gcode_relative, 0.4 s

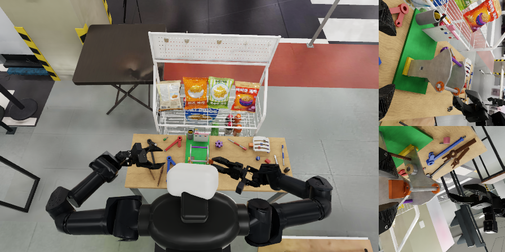R 353 -122 149, 43 89 -15, 38 -3 92, 38. L 384 152 147, 24 -85 -47, -96 -28 0, 80. Camera -112 20 1347, 50 -1 -86, 0 -100 1

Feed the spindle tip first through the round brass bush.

T1 G91 G1 X-29.6 Y-21.1 Z9.8 A0.1 B0.7 C-0.9 S38.8
T2 G91 G1 X0.0 Y0.0 Z0.0 A0.0 B0.0 C0.0 S80.4
